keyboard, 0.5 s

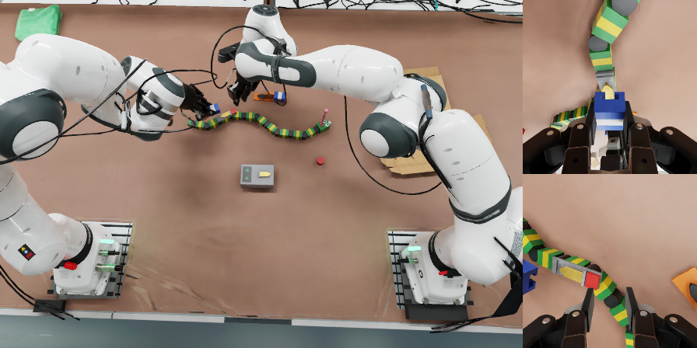R -81 1027 658, -25 95 -19, 71 31 63, 36. L -179 1002 607, 48 86 18, -35 0 94, 29. Camera 1094, -1 94 35, 100 1 0

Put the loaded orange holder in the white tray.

R> d33 r1 w17 i7 q13 L> d50 f2 w48 e13 j1 x28
